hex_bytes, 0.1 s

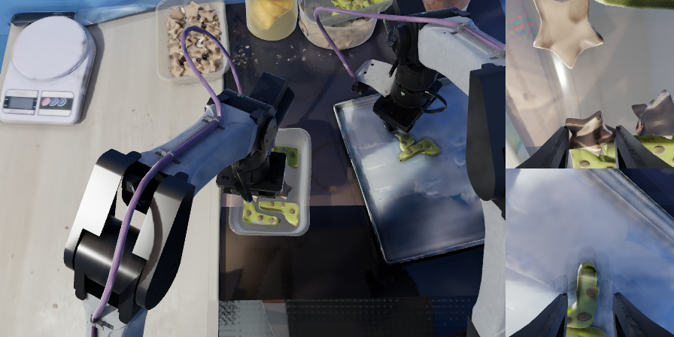R 189 829 444, -1 100 0, 65 0 76, 31. L -61 836 327, -1 100 -1, 99 1 -14, 31. Camera 860, -7 91 40, 100 8 0

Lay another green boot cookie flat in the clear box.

7FF800816800800800A637FA7FA8158027F6803AEC
